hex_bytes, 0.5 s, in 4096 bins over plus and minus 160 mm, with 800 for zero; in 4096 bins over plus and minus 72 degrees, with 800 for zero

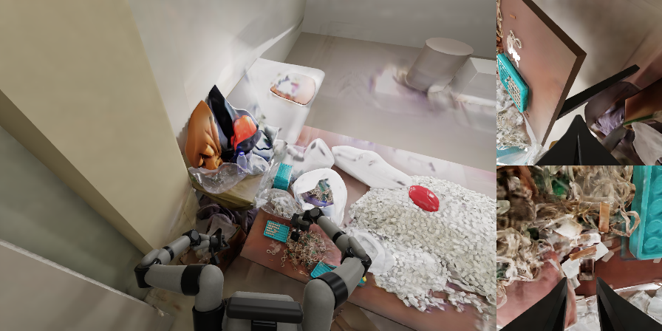R 284 1207 533, 6 99 9, -88 1 47, 25. L -114 1201 424, 71 70 7, -70 71 -7, 0. Camera 1257, 0 77 63, 100 0 0

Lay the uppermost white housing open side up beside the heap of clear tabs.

810818853800800800B6F800800800800800800FFF
